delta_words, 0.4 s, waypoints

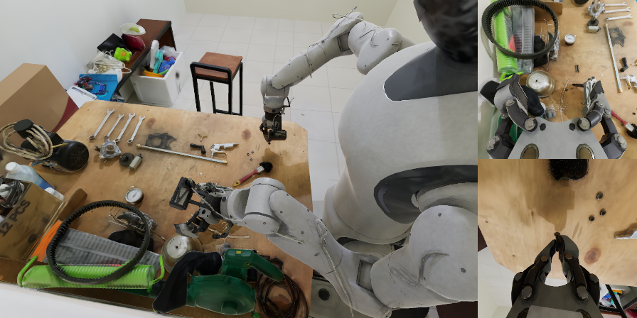R 136 763 640, 0 96 -27, -100 1 1, 4. L -141 584 241, -80 56 20, 24 -1 97, 120. Camera 812, 0 82 57, 100 0 0

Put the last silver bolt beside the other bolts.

R left 94 up 2 near 55 tipnear 6 cw 26 tipright 5 close 4 L right 0 open 1
